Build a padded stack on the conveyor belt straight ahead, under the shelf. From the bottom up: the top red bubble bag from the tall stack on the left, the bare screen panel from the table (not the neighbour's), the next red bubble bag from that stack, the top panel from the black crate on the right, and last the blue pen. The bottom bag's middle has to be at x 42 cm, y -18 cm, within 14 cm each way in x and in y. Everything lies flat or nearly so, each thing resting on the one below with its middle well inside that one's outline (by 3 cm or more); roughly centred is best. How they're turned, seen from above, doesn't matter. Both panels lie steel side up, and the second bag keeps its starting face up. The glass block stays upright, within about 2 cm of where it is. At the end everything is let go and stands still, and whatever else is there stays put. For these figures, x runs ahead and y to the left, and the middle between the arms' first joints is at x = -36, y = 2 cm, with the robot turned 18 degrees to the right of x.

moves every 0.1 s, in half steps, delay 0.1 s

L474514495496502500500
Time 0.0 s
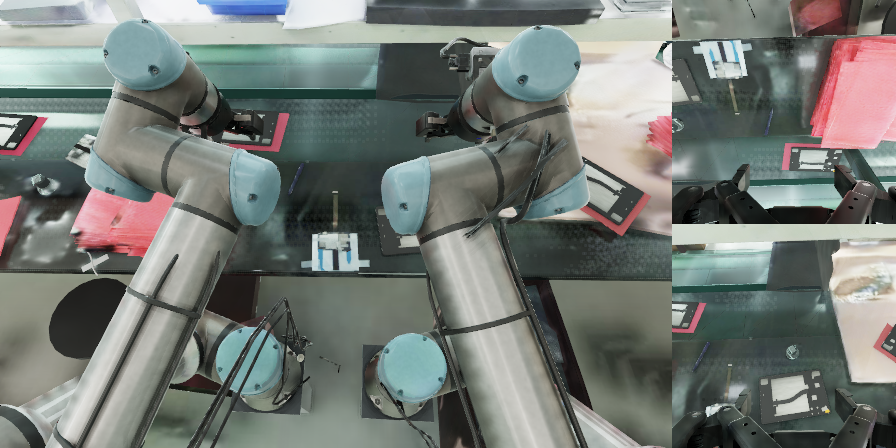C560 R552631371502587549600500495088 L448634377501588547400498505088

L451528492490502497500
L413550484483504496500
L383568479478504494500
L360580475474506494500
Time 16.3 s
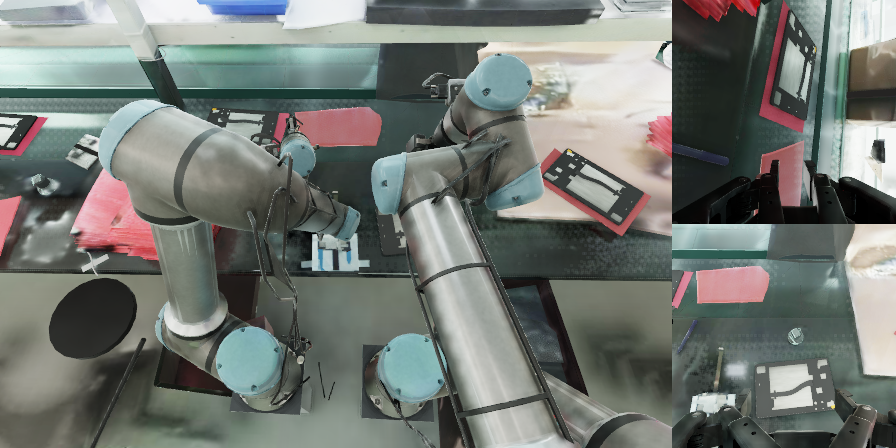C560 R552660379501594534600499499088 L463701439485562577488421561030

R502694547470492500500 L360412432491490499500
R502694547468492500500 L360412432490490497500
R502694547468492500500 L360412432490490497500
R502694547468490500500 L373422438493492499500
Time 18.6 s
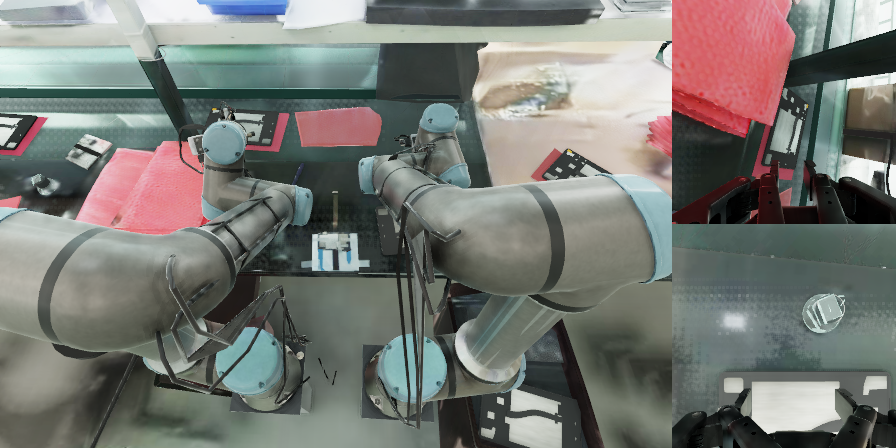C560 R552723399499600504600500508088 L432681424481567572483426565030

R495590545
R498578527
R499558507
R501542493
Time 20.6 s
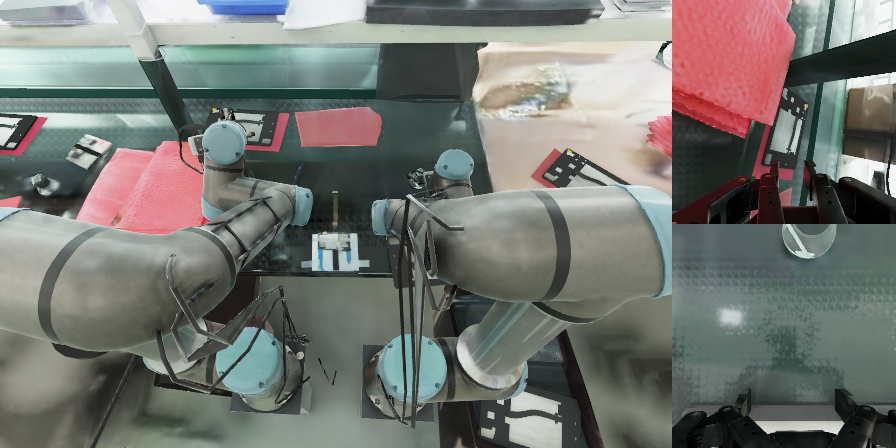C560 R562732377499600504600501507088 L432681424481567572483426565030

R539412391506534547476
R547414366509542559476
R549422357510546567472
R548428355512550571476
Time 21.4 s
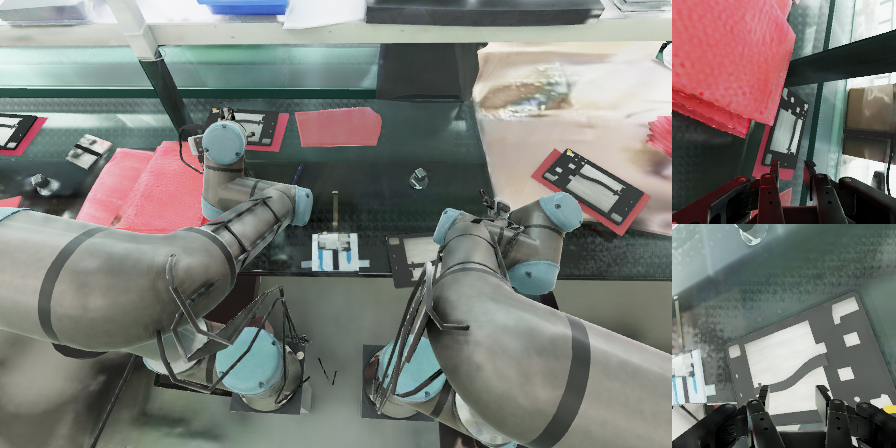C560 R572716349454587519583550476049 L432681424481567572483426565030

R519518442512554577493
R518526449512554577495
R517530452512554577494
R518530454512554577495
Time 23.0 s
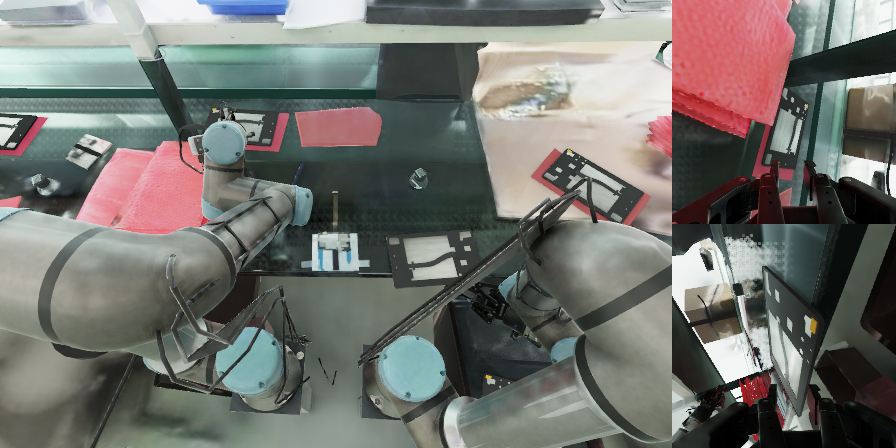C560 R577724334428530563503591459036 L432681424481567572483426565030

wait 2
R487512505
R475526508
R460534514500502500500
R451540518
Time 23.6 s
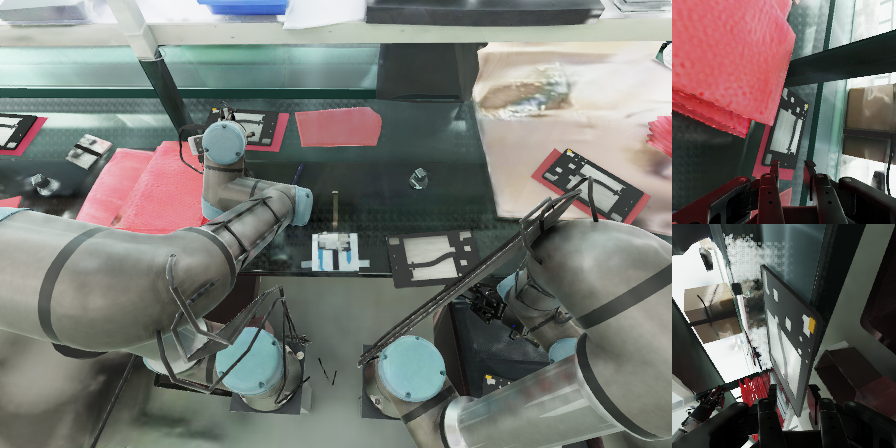C560 R576725334428530563503591459036 L432681424481567572483426565030

R450536525
R450530531
R452524535
R452520537
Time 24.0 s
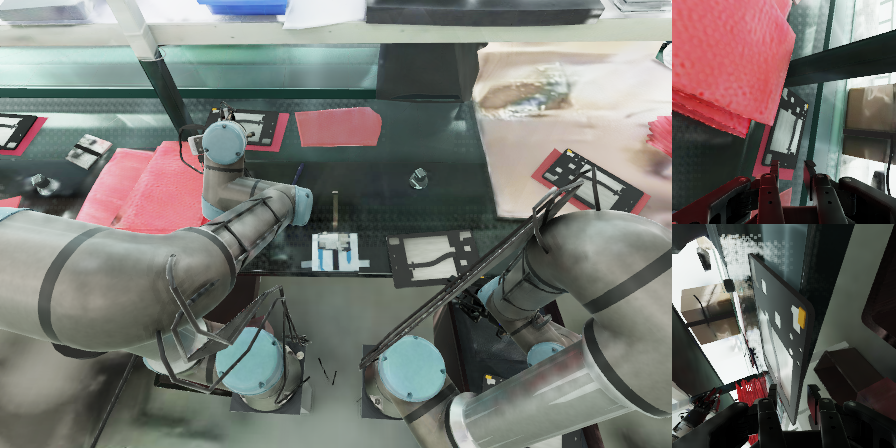C560 R570730338429530563503591459036 L432681424481567572483426565030

R461514531
R468510526
R477498518
R486490514
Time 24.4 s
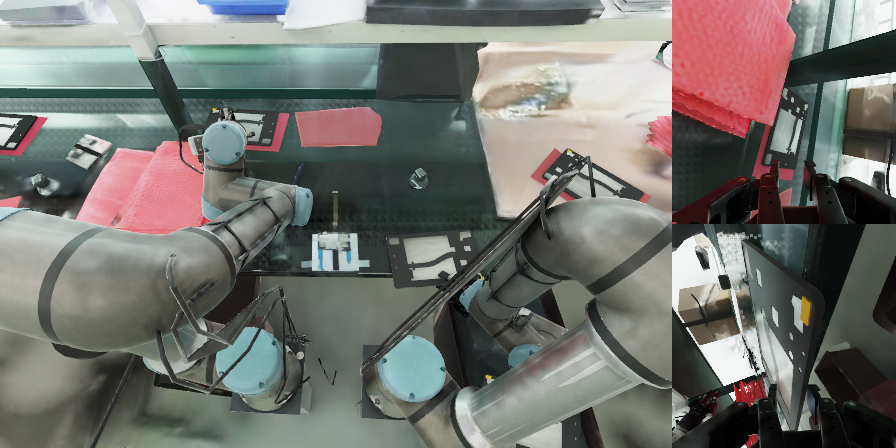C560 R565732341429530563503591459036 L432681424481567572483426565030

R491478510
R493470509
R496460506500500500488
R496454506500500500488
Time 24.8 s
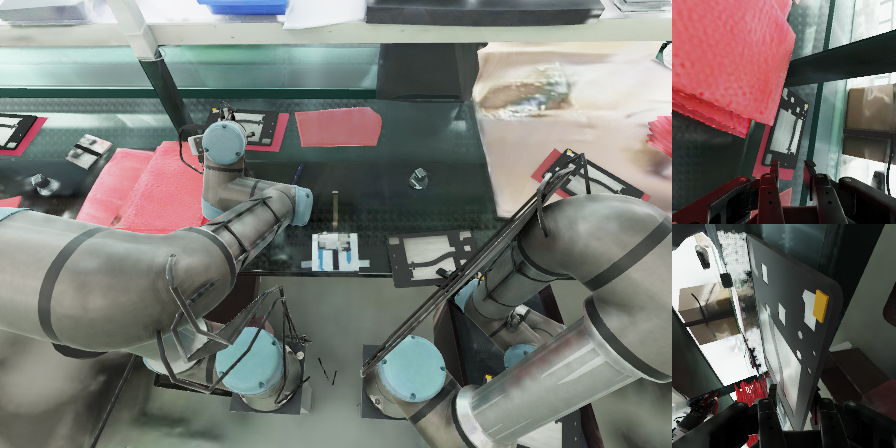C560 R565730343429530563503591459036 L432681424481567572483426565030

R498448505500500500473
R499446507500500500473
R499448507500500500471
R499452509500500500476
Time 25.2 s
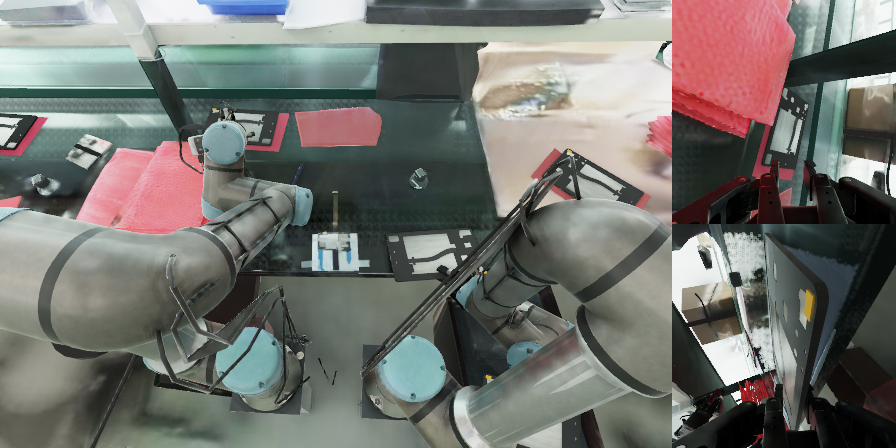C560 R564724343429530563503591459015 L432681424481567572483426565030

R497460510500500500485
R498464512500500500491
R498468512500500500492
R499468513500500500493
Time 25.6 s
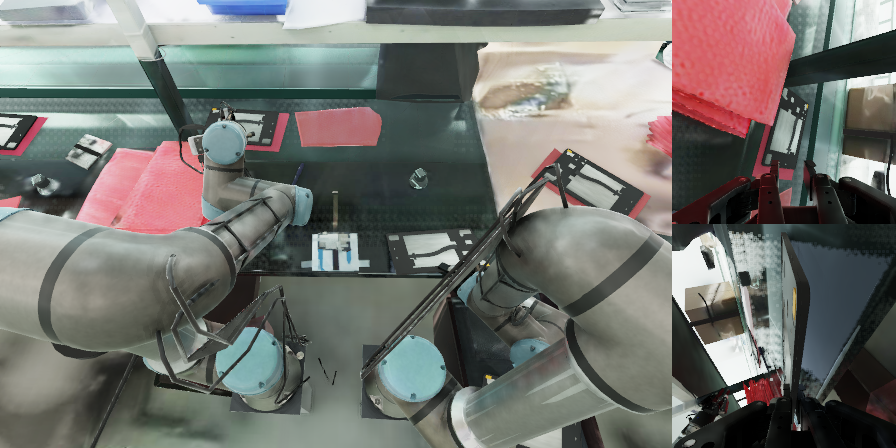C560 R564719344429530563503591459007 L432681424481567572483426565030

R499454518496500500493
R498440522491498499493
R498420531485498500493
R497404536480498499493
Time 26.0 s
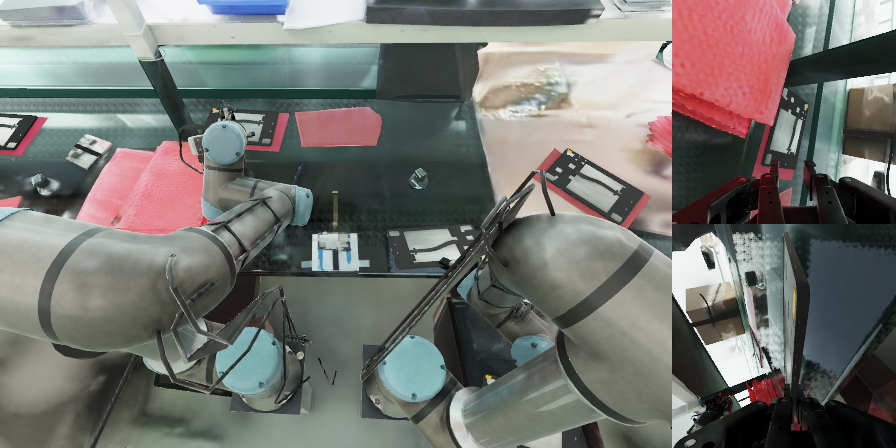C560 R564713347429532563503590457007 L432681424481567572483426565030

R496400536478500498493
R496400536478500498493
R496424528484500498493
R497448519488500498493
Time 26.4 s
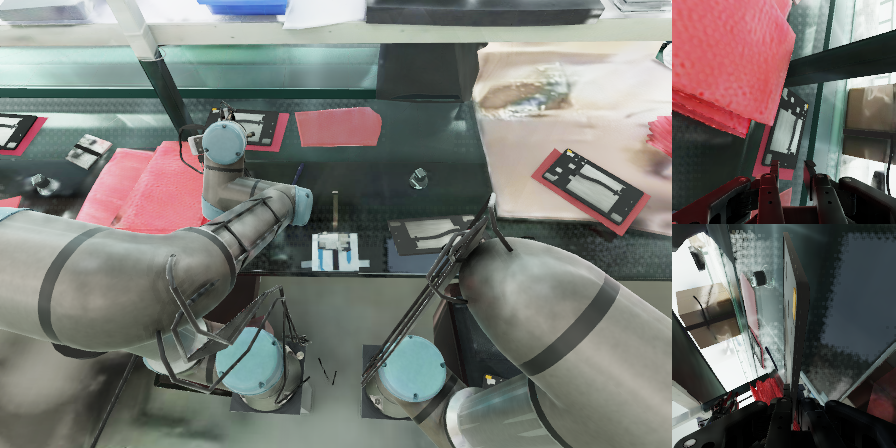C560 R564703350429537560503587450007 L432681424481567572483426565030

R497470510
R500484504
R499492503
hold
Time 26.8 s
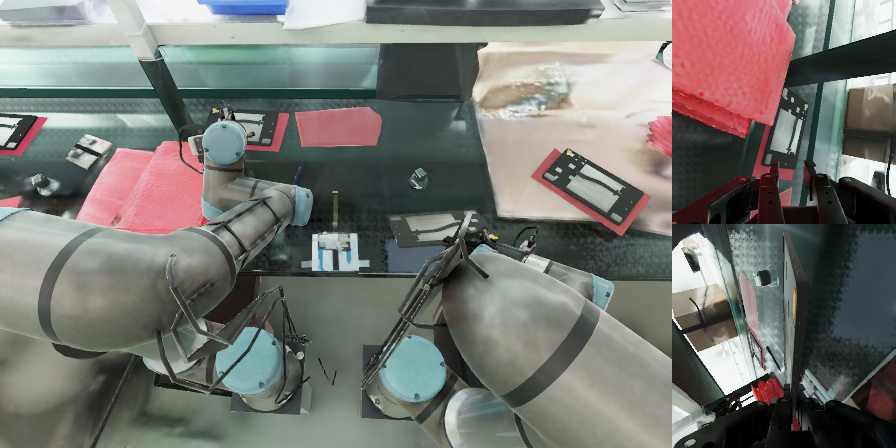C560 R564698352429539558503585447007 L432681424481567572483426565030

hold
hold
hold
hold
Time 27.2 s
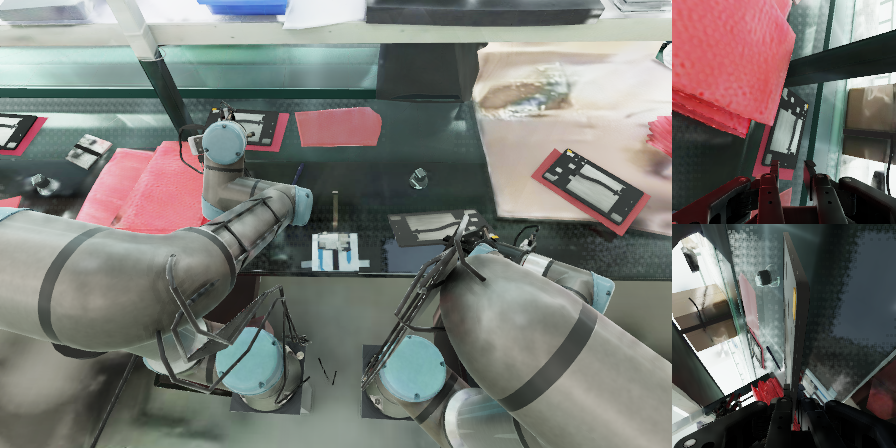C560 R564698352429540558503584447007 L432681424481567572483426565030

hold
R488496524
R474488552
R462484572
R455480586498500501493
R453478591
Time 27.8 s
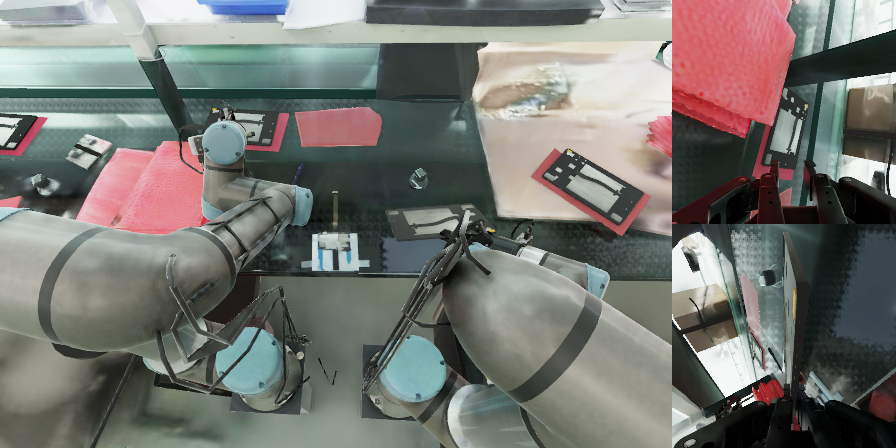C560 R562697357429540558504584447007 L432681424481567572483426565030

R451476591496500502493
R440472616494500500493
R428468640494500500493
R417466662494500500493
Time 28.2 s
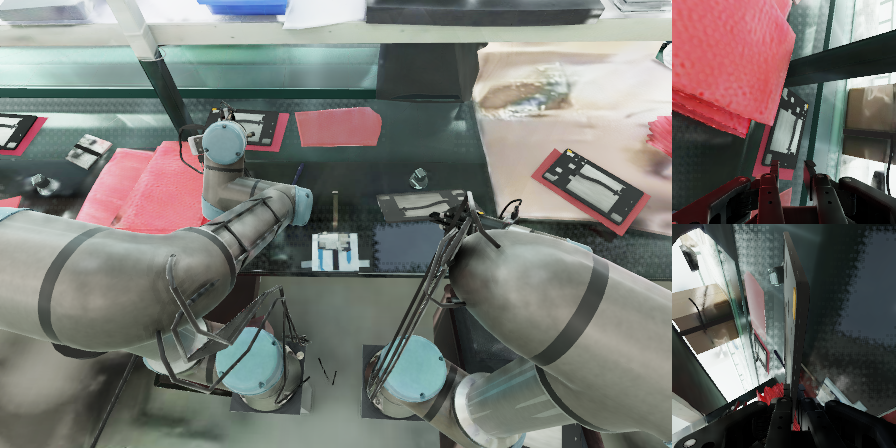C560 R555694371429541557504583445007 L432681424481567572483426565030

R409468678494498500493
R404474687494498500493
R401478690494496500493
R400486693496494500493
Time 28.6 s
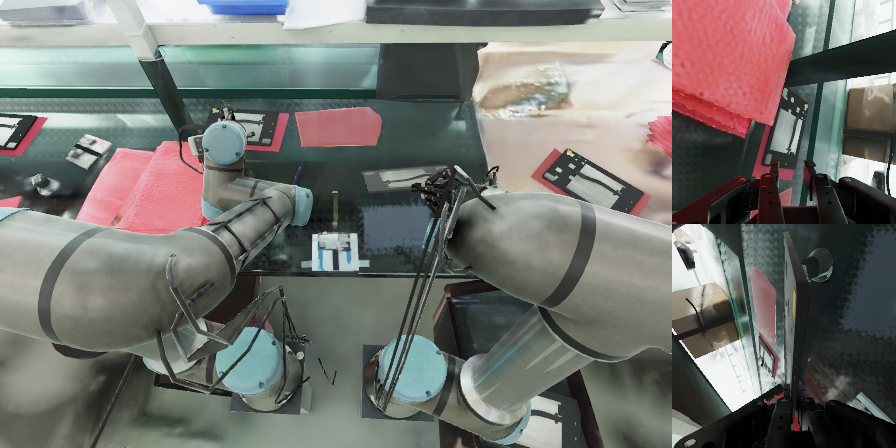C560 R544690392429543555505582443007 L432681424481567572483426565030

R398492693496494500493
R398498693496494500493
R398502693496492500493
R402508692496494500493
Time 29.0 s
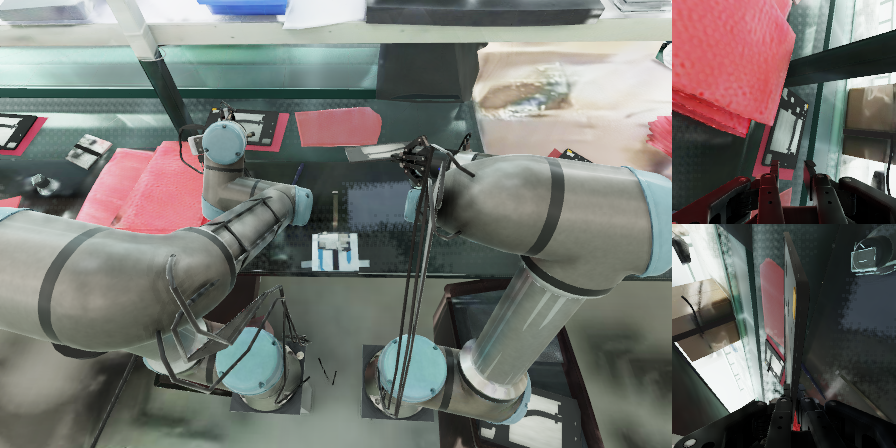C560 R534689412427544553506581442007 L432681424481567572483426565030

R403514689496494500493
R404522687496496500493
R407530683
R407536679
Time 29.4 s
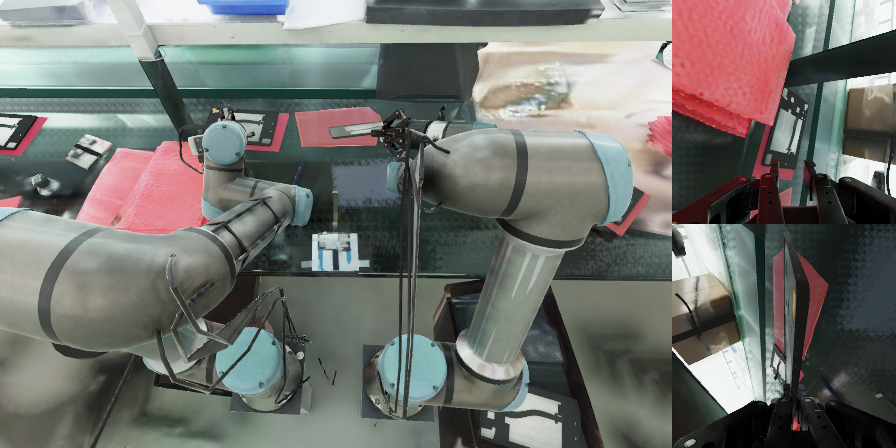C560 R521690438426545550508580441007 L432681424481567572483426565030

R410542675496498502493
R411546673
R414550670
R428562646
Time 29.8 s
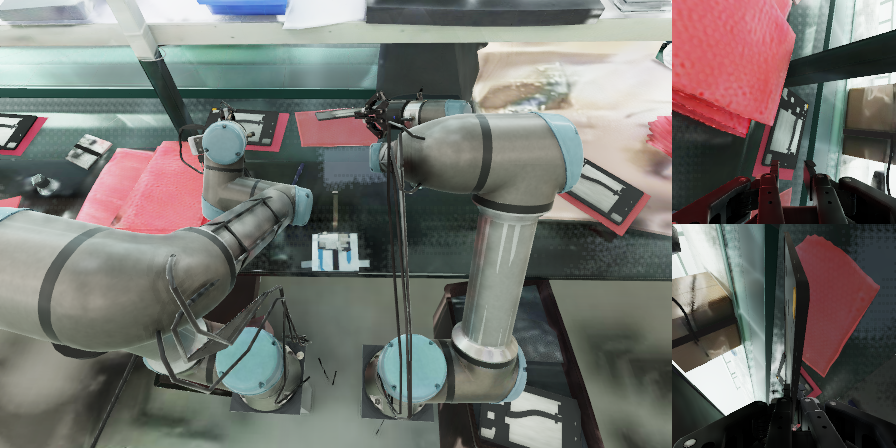C560 R511695459426545549508579440007 L432681424481567572483426565030

R443572623
R462582587497502499493
R477588559498502496493
R491586530500514489514
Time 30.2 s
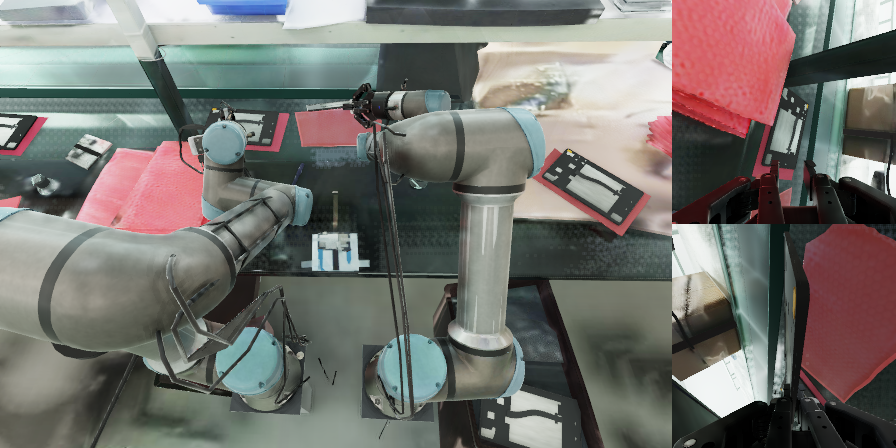C560 R505702472425545549508579439007 L432681424481567572483426565030

R500582506503522481513
R508582492505540470518
R512584482507552460518
R516582481510562455516
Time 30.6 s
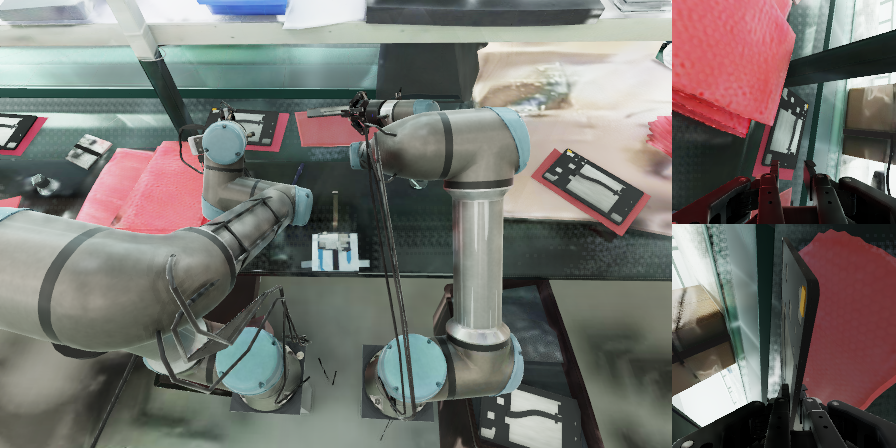C560 R504714474436551557509579439021 L432681424481567572483426565030

R518578480513566452507
R518566482513560458506
R517556484511552463500
R515538474507538475500
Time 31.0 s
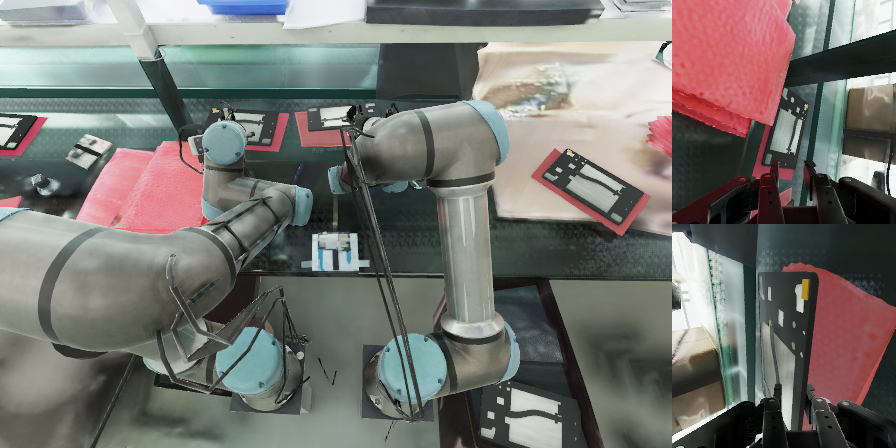C560 R505722473460557572508580441026 L432681424481567572483426565030

R513522464504524483500
R512508450503514490500
R512494441500506496500
R511460433
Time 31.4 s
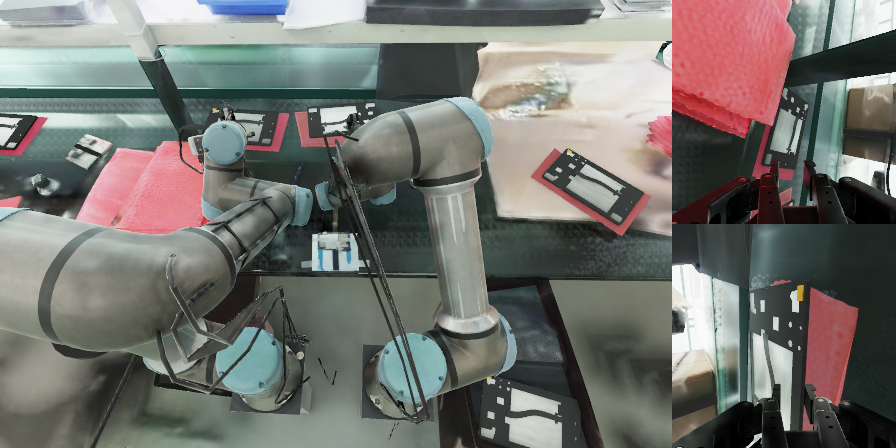C560 R507726468475558577508581442028 L432681424481567572483426565030

R513430426
R510418431
R510414435
R509436453
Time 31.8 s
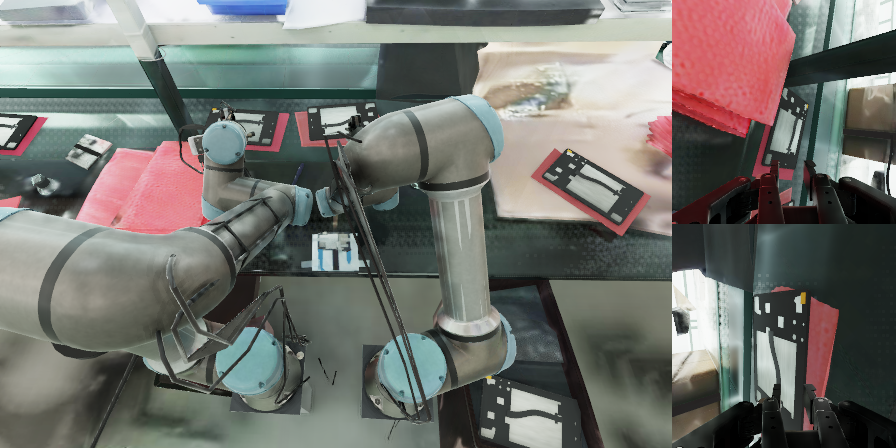C560 R508719461475558577508581442028 L432681424481567572483426565030

R506458467
R503478481
R503490490
R502496495
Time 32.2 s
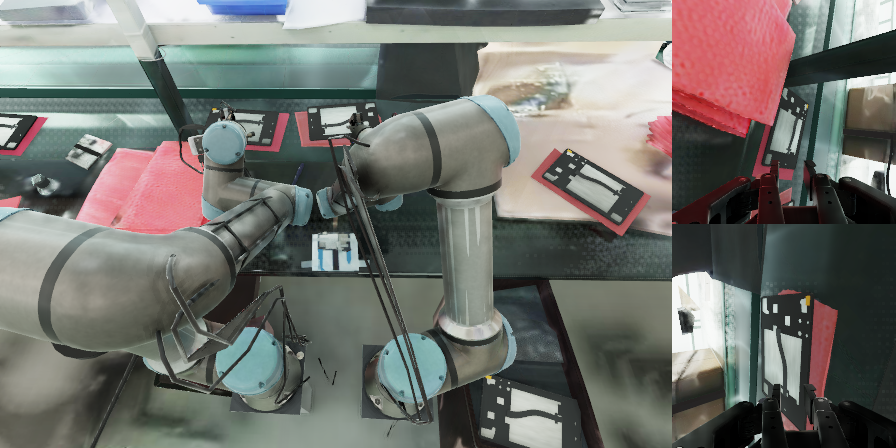C560 R509712456475558577508581442028 L432681424481567572483426565030

hold
hold
hold
hold
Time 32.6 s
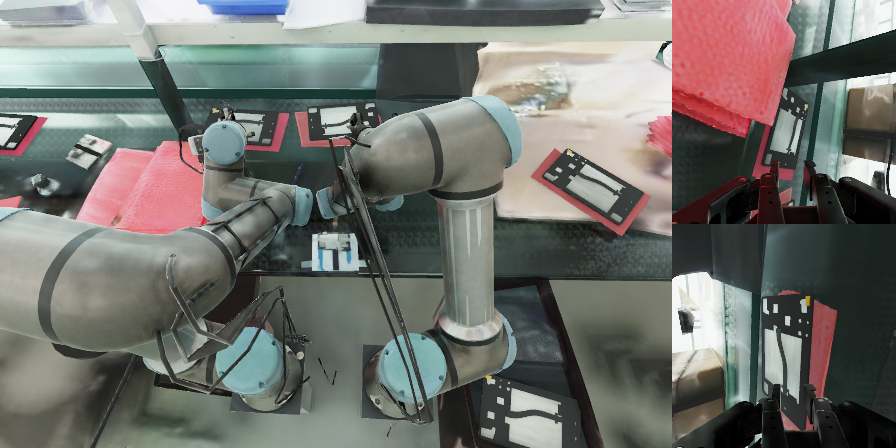C560 R509712456475559577508581441028 L432681424481567572483426565030

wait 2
R525496483495502498500 L499502503501488502500
R551492466488502498500 L496506506502478504500
R597484436479504496507 L494510511502456506500
R634476410469506493507 L492514516504438509500
R662472390462506492512 L489516522505424511500
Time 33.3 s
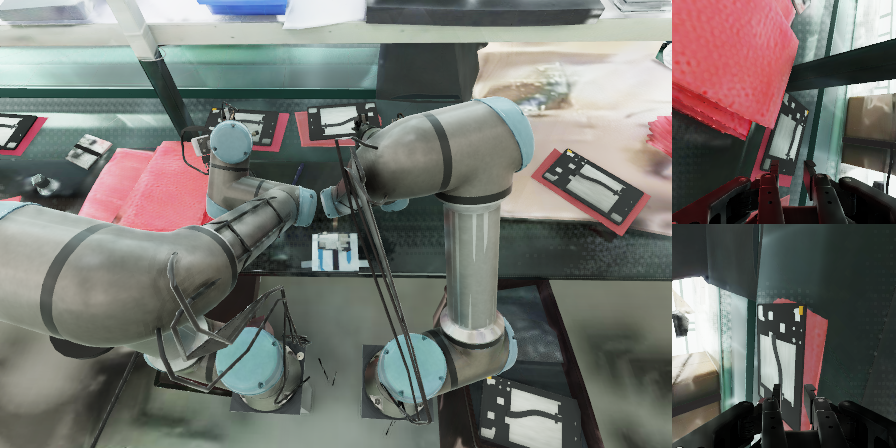C560 R514711452476562575508578438028 L431682424474567570478425563030

R680470376456508492512 L488516522505414513500
R690468368454508493512 L489516522508412514500
R692468362454508493510 L489514522508414514500
R691470354453508491510 L491514521508418514500
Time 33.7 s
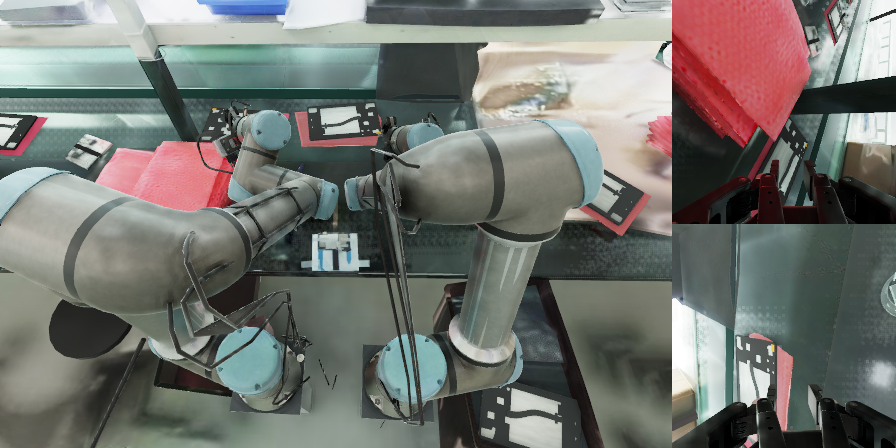C560 R538707437482576562509564424041 L429685427446564555460423550030

R689472351453508491508 L491512521506420515500
R684478342453508491508 L492512518506422515500
R679482335454508493506 L492512518506422515500
R672486330454508493506 L492512516506422515500
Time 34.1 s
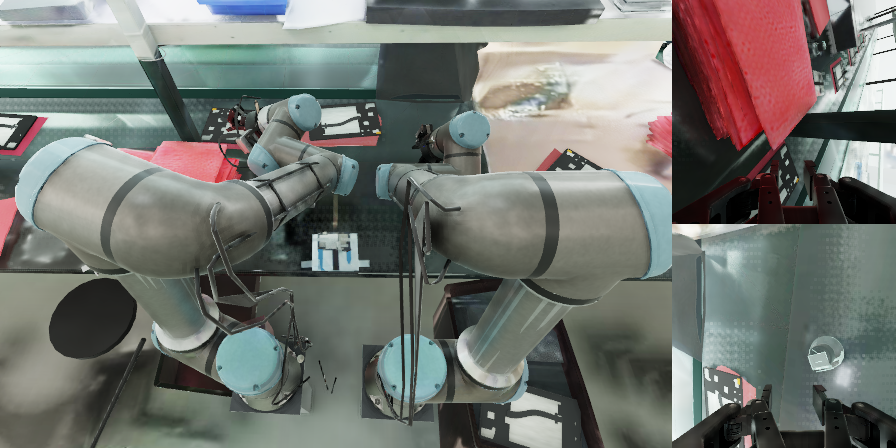C560 R561705419487588546508547412048 L428687429427559534450420533030

R666490326454508493500 L492514516506422515500
R659496318456508492500 L491512515505430513500
R652500312456508492500 L492510512505438511500
R645506306458508492500 L494508507503456507500
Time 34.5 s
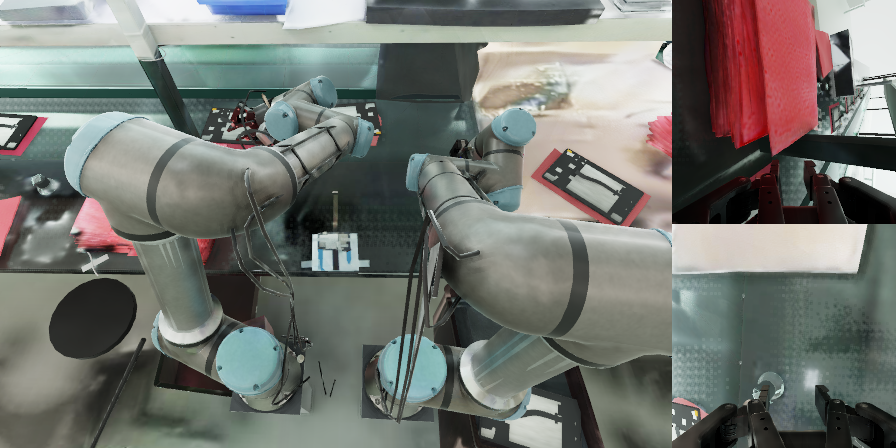C560 R581704398491595529506529405053 L427689432417555511447416515030

R639510302458506493500 L495504504502472506500
R636514299458506493500 L499502503502484504500
R633516298458506493500 L499502503501492502500
R628520296460506493500
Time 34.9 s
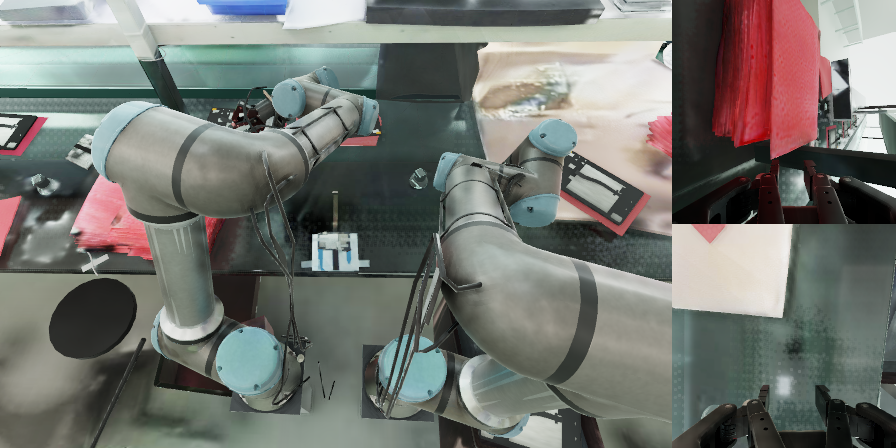C560 R598706374495599512504512401053 L427689432415553502448415508030

R625522295462506492500
R617530292465506493500
R610538288467506494500
R597550285472506496500
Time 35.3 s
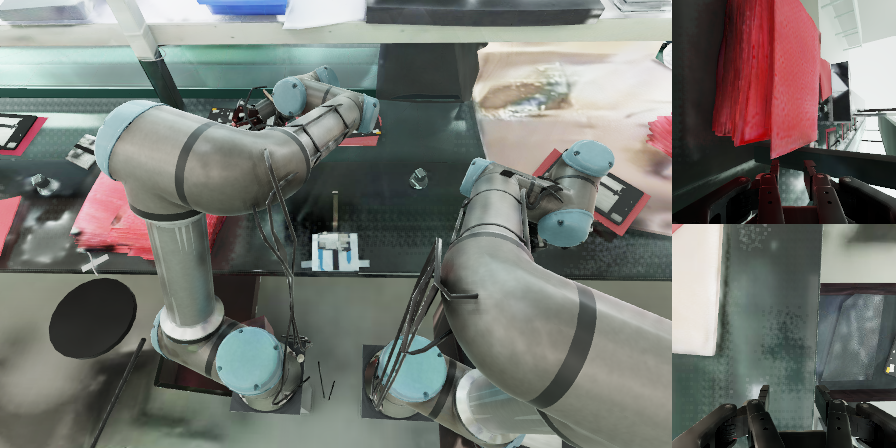C560 R611708353498600498502498400053 L426689432415553501448415507030

R588558284477504497500
R575570283482504499500
R564578283487502499500
R552588284491502499500
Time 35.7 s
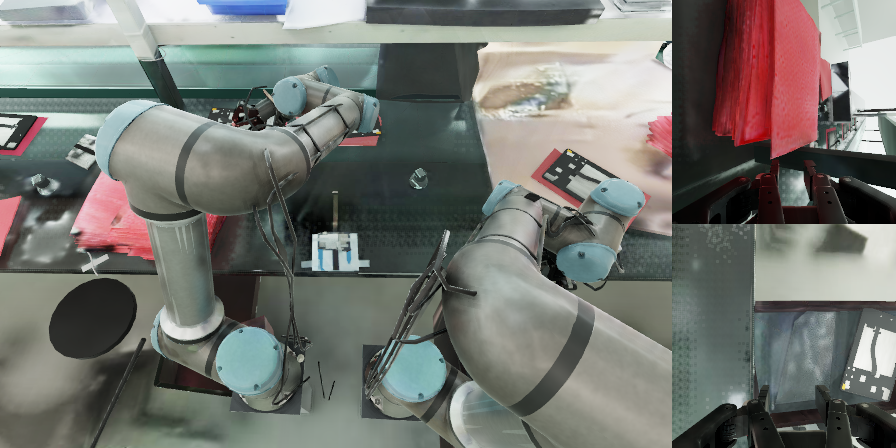C560 R623716324499599487499487401053 L427689432415553501448415507030

R543596283
R534604289
R528612294
R514630315
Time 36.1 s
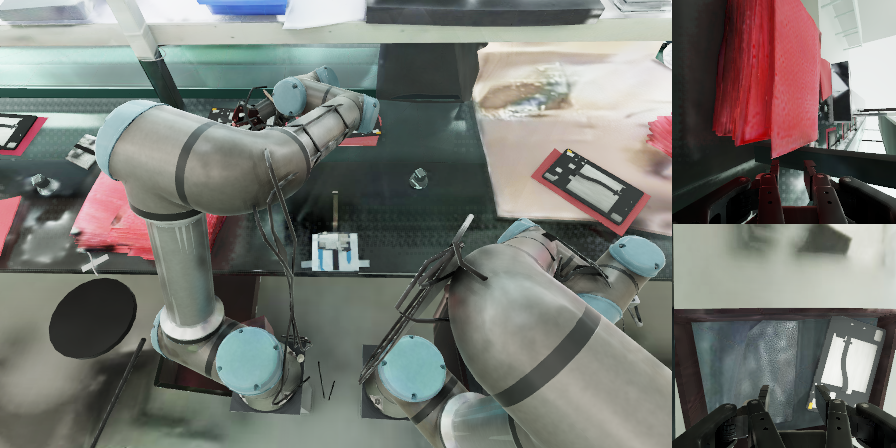C560 R629727299499599485499485401053 L426690432415553501448415507030

R503644334
R492644369
R484638398
R485600433
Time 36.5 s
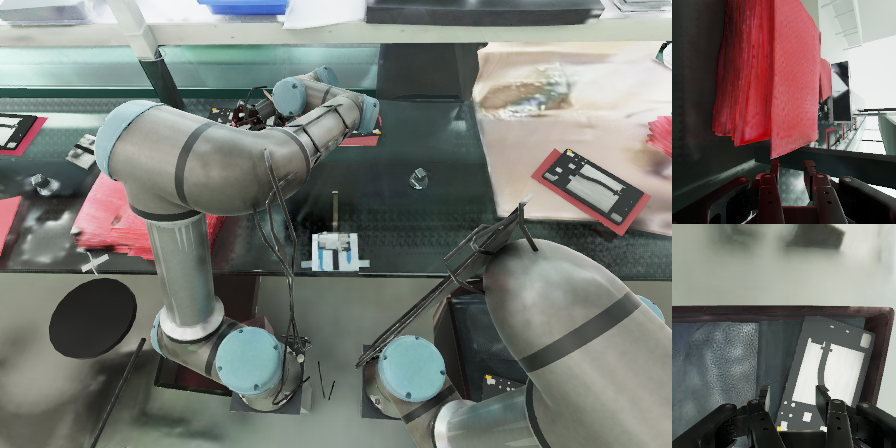C560 R629744280499599485499485401053 L426689432415553501448415507030

R488566460
R493536477
R495518489
R498510494
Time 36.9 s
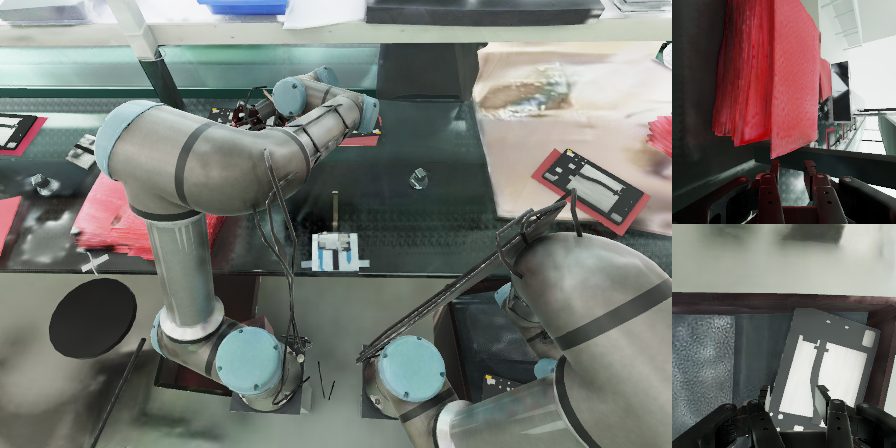C560 R628752275499599485499485401053 L426689432415553501448415507030

R498506496
R499502498
hold
hold
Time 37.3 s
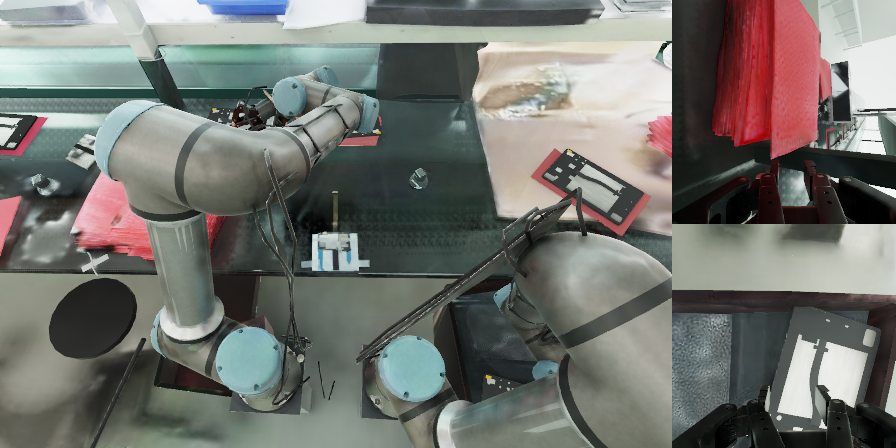C560 R628753275499599485499485401053 L426689432415553501448415507030

hold
R494522502 L497506499501500508500
R490546502 L497514497502500516500
R482574503 L491526493504500535500
R477594503 L487540490505500550500
R479588502 L482550488508500562500
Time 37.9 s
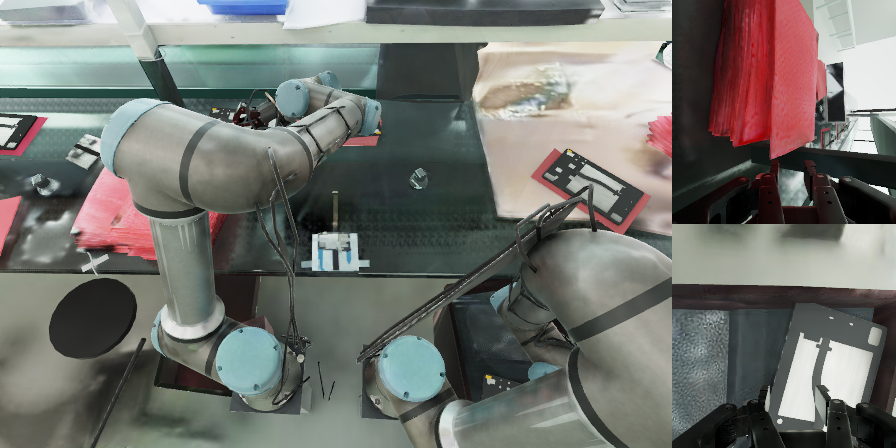C560 R626758275499599485499485401053 L426691432411545502455411506030

R484578502 L482556488509502570500
R485558495500494500500 L475552491509502563500
R487544488500490500500 L470544495508504555500
R482528477500484500500 L461532499505504539500
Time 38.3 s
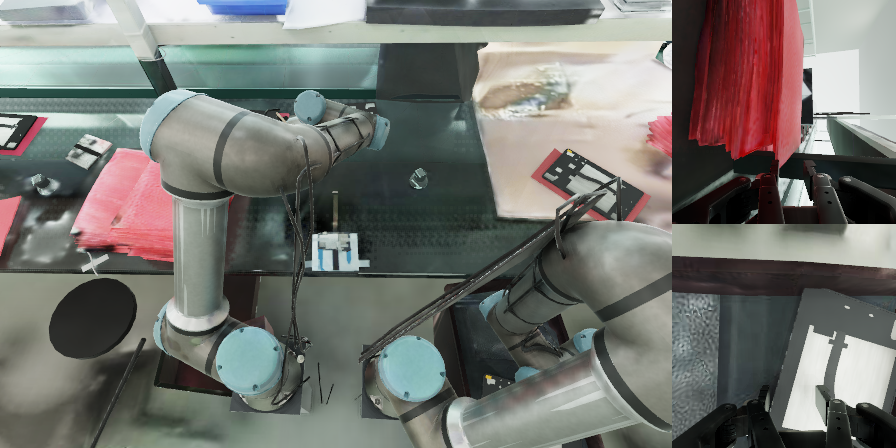C560 R624767274500599485500485401053 L423697430402519502481402502030

R477516466500480500500 L451522501504502524500
R497508471500484500500 L444516501501502513495
R517504478500488500500 L441512503500500506495
R521502489500494500500 L453508502499500503471
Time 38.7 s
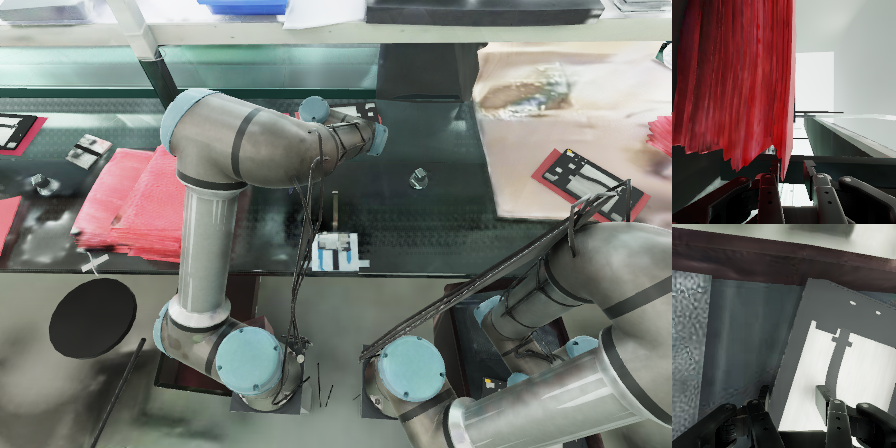C560 R623769272501599485506485401053 L418700430401509504491400501030

R521502493 L467506498498500501471
R500500500 L500500500500500500475
L500500500500500500476
R496500500 L504498500500500500490
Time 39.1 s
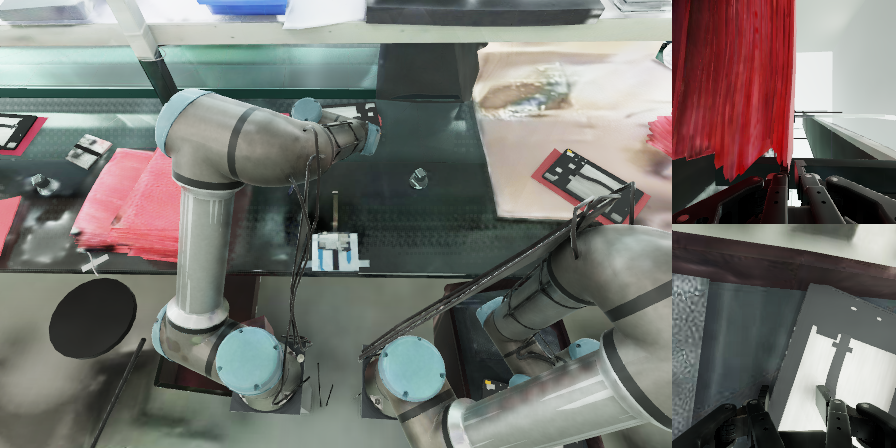C560 R624769271501599485508485401053 L414700430400509504491400501005

R496500500
R496500502
hold
hold
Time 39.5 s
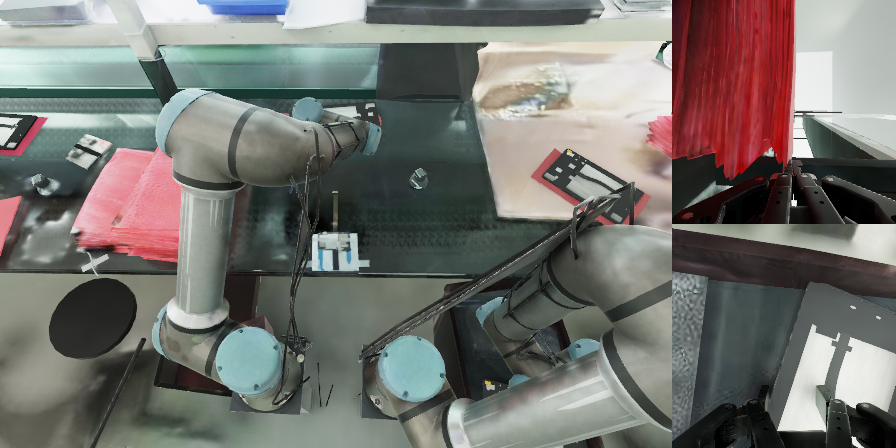C560 R624769271501599485508485401053 L415700431400509504491400501003

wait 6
R508498499 L493502499
R516498496 L486504497
R516498496 L486504497
R511498495 L488502496
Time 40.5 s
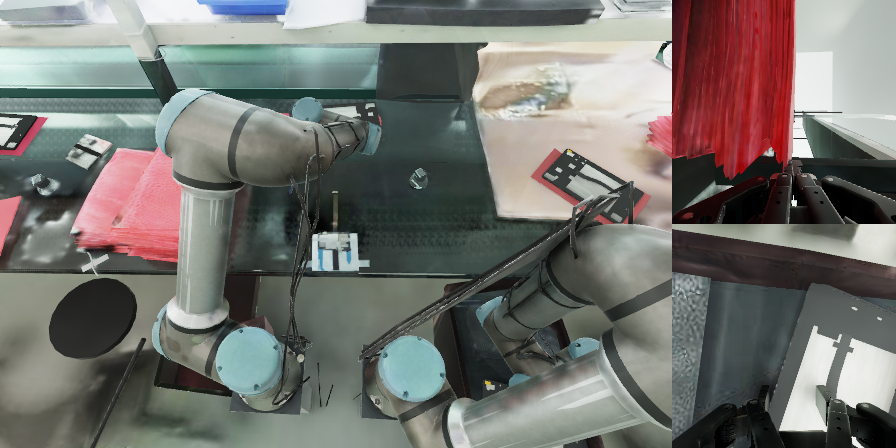C560 R624769271501599485508485401053 L414700431400509504491400501003

R507498497 L492498497
R504500498 L495494498
L517474495502500504497
L538452493501500508497
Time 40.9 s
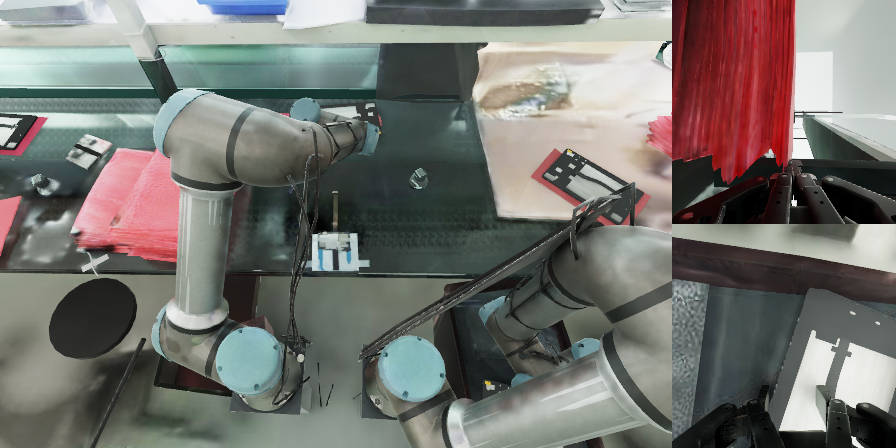C560 R625769271501599485508485401053 L414700430400509504491400501003

L565446490501500508497
L586446488500500506497
L572460490
L553474491
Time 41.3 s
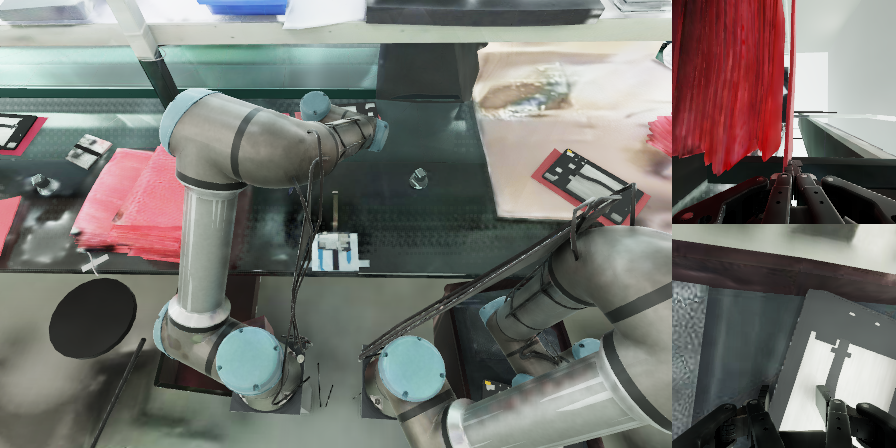C560 R626769271501599485508485401053 L420695429400506504494400501003

L530486494
L516492498
L506496500
hold
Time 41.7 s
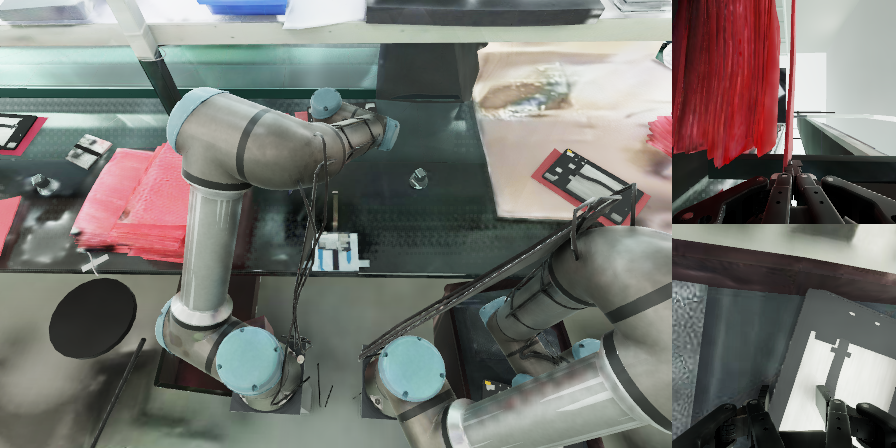C560 R625769271501599485508485401053 L425692429400505504495400501003

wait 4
R499500498
R499502498
R498502494
R495504493
R492502492
R490502491
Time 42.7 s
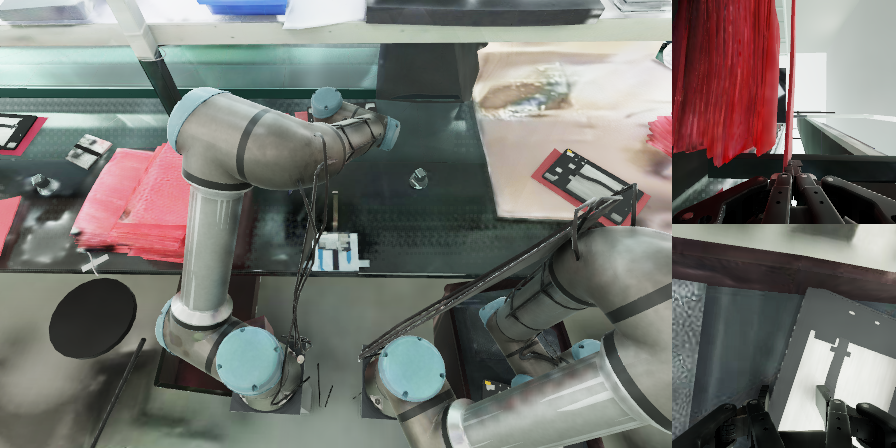C560 R625769270501599485508485401053 L425692429400505504495400501003

R488502492
R488502492
R489502494
R489502494
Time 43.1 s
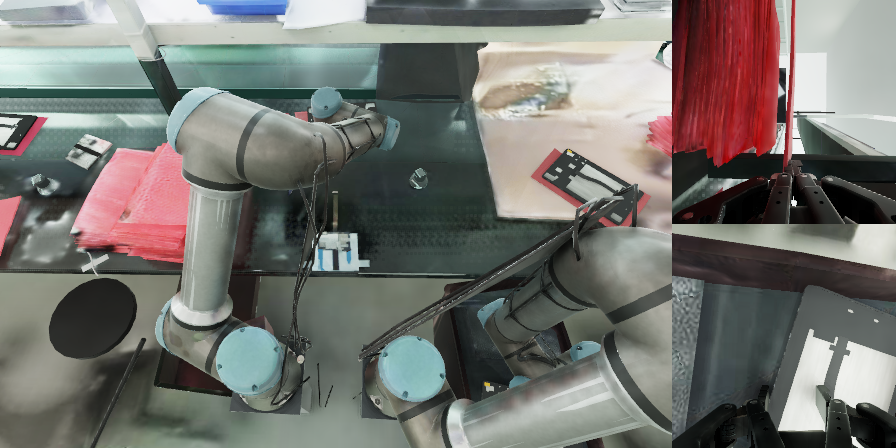C560 R624769270502599485508485401053 L425692429400505504495400501003

R491502495
R492502497
R494502496
R494502496
